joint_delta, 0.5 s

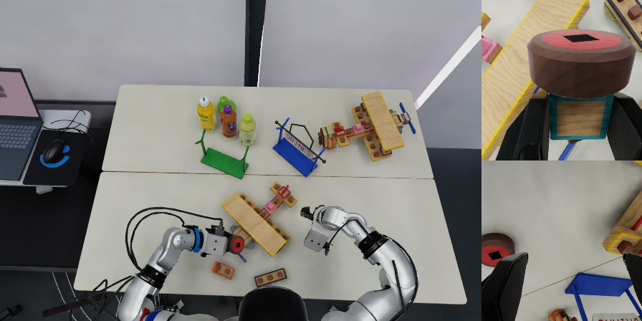R joints -76 -67 66 -2 -20 -26 64, 313 -152 119, 28 11 -95, 34 92 21, 69. L joints -24 68 -17 -16 -24 1 -65, 234 96 126, 9 -77 -63, -93 15 -32, 31. Camera 41 49 1048, 44 2 -90, 2 -100 -2

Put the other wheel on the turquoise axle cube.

R542502532522388617501501 L500500500500500500500485
